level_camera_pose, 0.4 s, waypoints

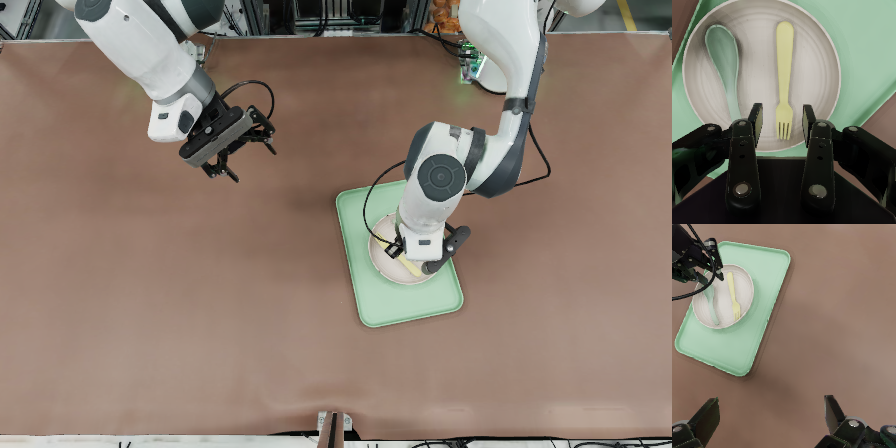R -173 631 349, 37 92 -17, -82 23 -53, 86. L 144 822 242, 0 100 0, -70 0 -71, 36. Camera 937, -2 94 34, 100 2 0
R457658337537592483418523447086 L536705310500600500430500429036

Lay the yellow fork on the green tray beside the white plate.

L535729309501600500430500429036
